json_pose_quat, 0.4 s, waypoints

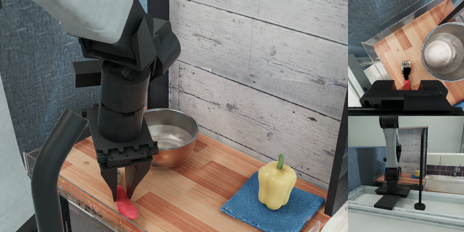R 226 69 22, 10 30 -95, 87 -48 -6, 16. Camera -150 -364 487, 64 57 -51, 67 -75 0
{"arm": {"position": [0.226, 0.069, 0.022], "rotation": [0.105, -0.854, -0.497, -0.117], "gripper": 0.016}}

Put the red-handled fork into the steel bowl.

{"arm": {"position": [0.243, 0.074, 0.092], "rotation": [0.097, -0.847, -0.500, -0.154], "gripper": 0.000}}
